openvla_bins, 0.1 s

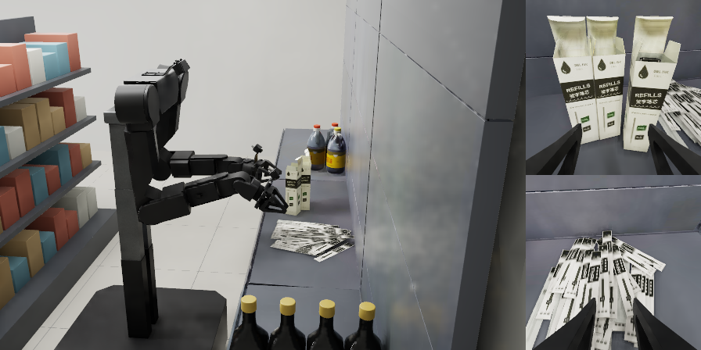R 71 112 1784, 86 52 2, -18 34 -92, 37. L 53 -1 2068, 94 22 -27, -33 32 -89, 65. Camera 840, 0 -94 -34

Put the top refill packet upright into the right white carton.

130 134 138 129 125 129 94 129 142 124 129 133 128 169
